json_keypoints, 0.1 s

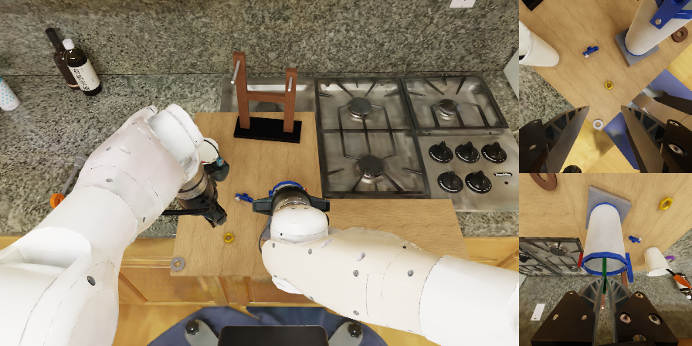R 408 -34 213, 71 1 -70, -2 100 0, 6. L 370 140 169, 9 -10 -99, -71 -71 1, 49. Camera -3 -2 877, 57 4 -82, 3 -100 -3
{"right": {"points": [322.1, -35.4, 297.0, 407.9, -47.4, 213.0, 407.5, -21.0, 213.0]}, "left": {"points": [359.3, 151.4, 287.7, 345.4, 115.3, 169.1, 393.9, 164.0, 168.5]}}

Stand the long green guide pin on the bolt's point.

{"right": {"points": [323.1, -35.9, 295.6, 408.8, -44.6, 211.4, 408.5, -24.6, 211.4]}, "left": {"points": [359.3, 151.6, 287.6, 345.0, 115.0, 169.0, 394.3, 164.6, 168.4]}}
